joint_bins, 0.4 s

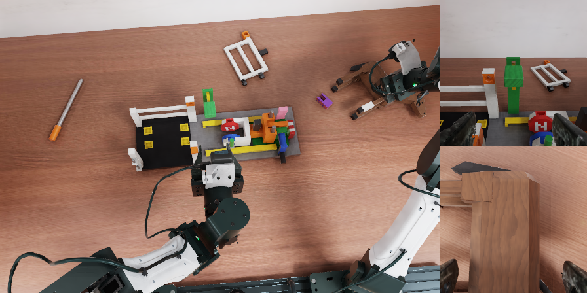R joints -29 135 105 -40 -25 -47, 500 -436 54, 47 21 -86, 41 -91 0, 75. L joints -59 86 24 48 -58 -11, 295 45 183, 99 1 -14, 1 -100 -1, 52. Camera 49 61 910, 33 -4 -94, -8 -100 1

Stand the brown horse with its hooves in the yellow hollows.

128 129 128 129 128 128 197 128 128 128 128 128 128 135
